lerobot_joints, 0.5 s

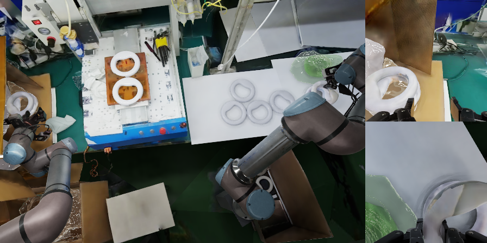R joints 14 -51 74 -112 -91 -112, 298 -975 72, -1 2 -100, -59 80 2, 28. L joints 90 -42 85 -187 -101 -172, 873 385 110, 79 -19 -58, -23 -97 1, 56. Camera 197 -60 1220, 24 -14 -96, -49 -87 0
{"right_j1.pos": 13.7, "right_j2.pos": -51.3, "right_j3.pos": 74.3, "right_j4.pos": -111.9, "right_j5.pos": -90.6, "right_j6.pos": -112.1, "right_grip.pos": 32, "left_j1.pos": 89.8, "left_j2.pos": -42.1, "left_j3.pos": 84.7, "left_j4.pos": -186.6, "left_j5.pos": -101.3, "left_j6.pos": -172.2, "left_grip.pos": 64}

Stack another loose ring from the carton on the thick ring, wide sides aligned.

{"right_j1.pos": 13.7, "right_j2.pos": -51.3, "right_j3.pos": 74.3, "right_j4.pos": -111.9, "right_j5.pos": -90.6, "right_j6.pos": -112.1, "right_grip.pos": 0, "left_j1.pos": 89.7, "left_j2.pos": -37.3, "left_j3.pos": 75.4, "left_j4.pos": -180.2, "left_j5.pos": -97.0, "left_j6.pos": -173.8, "left_grip.pos": 64}
